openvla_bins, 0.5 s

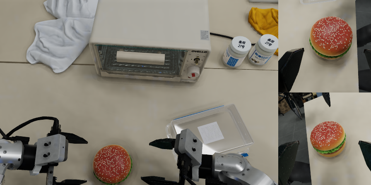R 25 149 539, -95 -2 30, 23 -69 69, 81. L -126 153 548, 81 22 55, 7 88 -46, 82. Camera 654, 0 -45 -89

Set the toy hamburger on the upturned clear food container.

115 129 131 149 153 78 254 128 128 128 128 129 127 254
